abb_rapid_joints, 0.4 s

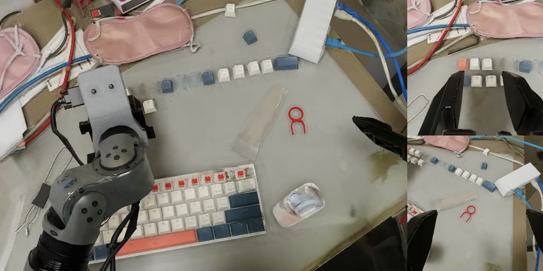R joints -10 -46 -47 -38 7 80 77, 244 -268 188, 72 35 -59, 41 -91 -5, 82. L joints -54 18 -27 -1 -76 49 68, 374 39 90, 75 -3 -66, -4 -100 0, 37. Camera 118 -5 715, 27 -9 -96, -31 -95 0
T_ROB_R: MoveAbsJ [-9.8,-45.6,-46.7,-38.1,7.1,79.6,76.7], vmax, fine, tool0;
T_ROB_R: g_MoveTo 81.8;
T_ROB_L: MoveAbsJ [-53.8,18.1,-27.2,-0.6,-76.0,49.5,68.2], vmax, fine, tool0;
T_ROB_L: g_MoveTo 36.8;

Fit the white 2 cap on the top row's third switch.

T_ROB_L: MoveAbsJ [-64.1,12.9,-29.0,24.9,-72.1,46.8,57.2], vmax, fine, tool0;
T_ROB_L: g_MoveTo 24.2;
